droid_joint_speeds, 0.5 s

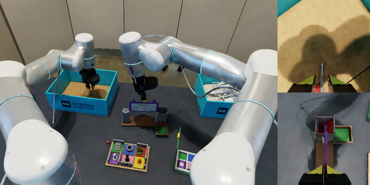R joints -109 36 10 88 -86 -5 -130, 773 -2 184, 2 -26 -97, -100 -7 0, 5. L joints 87 43 18 49 84 15 35, 978 365 65, 0 0 -100, -75 66 0, 21. Camera 15 -3 911, 75 3 -66, 7 -100 4

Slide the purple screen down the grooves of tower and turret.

[0.01, -0.03, -0.08, -0.01, -0.01, 0.07, 0.01, 1.00, 0.00, 0.00, 0.00, 0.00, 0.00, 0.00, 0.00, 0.76]
